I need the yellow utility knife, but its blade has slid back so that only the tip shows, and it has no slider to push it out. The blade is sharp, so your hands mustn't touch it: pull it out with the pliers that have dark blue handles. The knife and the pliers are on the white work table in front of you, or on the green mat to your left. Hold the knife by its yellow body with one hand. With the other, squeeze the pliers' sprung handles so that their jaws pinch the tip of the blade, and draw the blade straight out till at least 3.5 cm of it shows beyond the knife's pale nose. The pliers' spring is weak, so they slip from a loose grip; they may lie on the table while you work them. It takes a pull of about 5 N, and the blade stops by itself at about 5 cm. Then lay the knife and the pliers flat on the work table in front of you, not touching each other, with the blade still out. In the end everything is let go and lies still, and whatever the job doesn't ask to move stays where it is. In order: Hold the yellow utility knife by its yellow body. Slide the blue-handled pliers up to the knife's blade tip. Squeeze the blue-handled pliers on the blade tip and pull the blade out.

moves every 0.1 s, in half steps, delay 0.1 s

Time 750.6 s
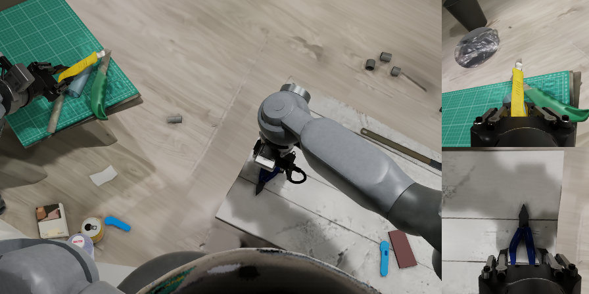C569 R525762336502600502409501541045e581655270 L407738388530568567558543431023e362646259

R503500497501510502460 L567482468515528516490e498494484
R507498497501518502460 L566484466513528517490e498494484
R515496494498526501490 L564486467513526517490
R519494495500534500490 L567484468515528516490
R518494497500536500490 L566486466513528518490
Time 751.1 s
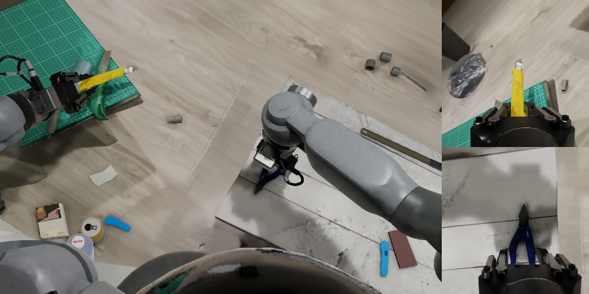C569 R528761335502600502419501558045e583657269 L423733380536564568531560426023e361643256

R518496495499536503490 L566486466513528518490
R519498499501536502490 L568486465513528518490
R523498498500536500490 L566486464513526518490
R518498495500536500490 L566486464512524521490
R518498495500536500490 L566486466513524523490
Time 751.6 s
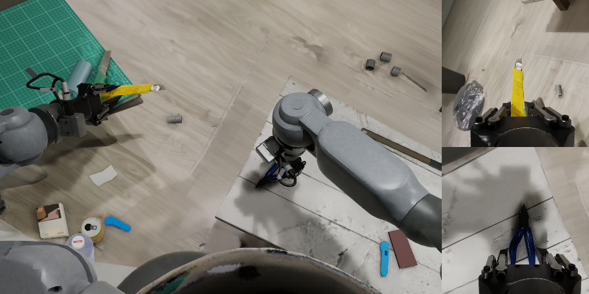C569 R533761335502600501442501582045e586659266 L439730372539563567501572431023e360638259

R518498495499536503490e512494493 L570484465513524523490
R518498495499536503490e513490495 L567486464513524523490
R526498501501536497490 L569484463513524523490
R523498498500536500490 L567486464513522523490e505494541
R518498495501536502490 L567486464513522523490e508496550
